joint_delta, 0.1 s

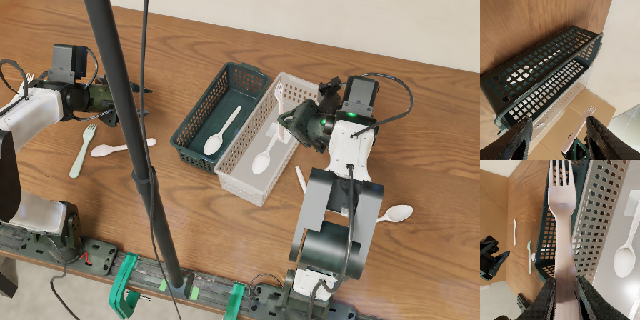R joints -1 82 53 -28 -50 21, 333 -131 182, 38 75 -54, 8 -60 -79, 18. L joints 7 71 41 -19 43 -78, 319 177 167, 57 -61 -55, 66 -6 75, 45. Camera -278 -197 977, 52 14 -84, 26 -97 0

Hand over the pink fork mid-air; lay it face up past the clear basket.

R455492516449567386482 L502492544414396446501
